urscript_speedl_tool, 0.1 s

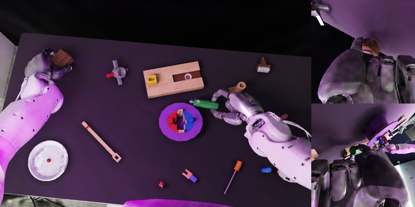R 200 897 231, -62 77 13, -20 0 -98, 23, tips -45 -80 198, -43 -113 198, -24 -78 97, -4 -79 90, 16 -86 80. L -340 904 393, 29 86 41, -81 -1 59, 59, tips -50 67 197, -51 140 198, -24 82 99, -5 83 92, 16 87 82. Camera 953, 0 97 26, 100 0 0

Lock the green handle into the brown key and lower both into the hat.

speedl(in_tool([0.000, 0.000, 0.000, 0.00, 0.00, 0.00]), a=5) # right
rq_move(255) # right
set_thumb([0.000, 0.000, 0.000]) # right
set_index([0.000, 0.000, 0.000]) # right
set_middle([0.000, 0.000, 0.000]) # right
set_ring([0.000, 0.000, 0.000]) # right
set_little([0.000, 0.000, 0.000]) # right
speedl(in_tool([-0.013, 0.006, -0.026, 0.00, 0.00, 0.00]), a=5) # left
rq_move(216) # left
set_thumb([0.000, 0.000, 0.000]) # left
set_index([0.000, 0.000, 0.000]) # left
set_middle([0.000, 0.000, 0.000]) # left
set_ring([0.000, 0.000, 0.000]) # left
set_little([0.000, 0.000, 0.000]) # left
